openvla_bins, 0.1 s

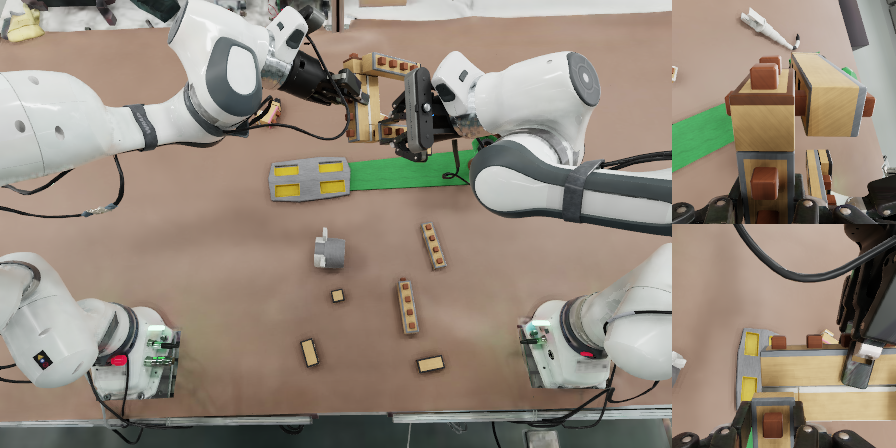R 99 -178 769, -59 0 81, -8 -99 -6, 31. L 43 -244 789, 78 16 61, 61 1 -79, 31. Camera 1032, -1 -35 -94

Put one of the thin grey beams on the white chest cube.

128 127 130 128 128 128 0 128 128 128 128 128 128 1
